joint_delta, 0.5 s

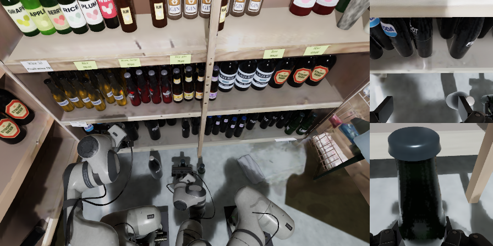R joints -46 -71 130 -149 21 189 88, 351 46 -72, 80 -9 -59, -11 -99 0, 55. L joints 6 -62 5 -161 1 125 9, 347 342 333, 46 1 -89, 0 -100 -1, 88. Camera -94 37 1191, 53 -2 -85, -8 -100 -2

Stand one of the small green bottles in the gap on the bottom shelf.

R540539462467496480479460
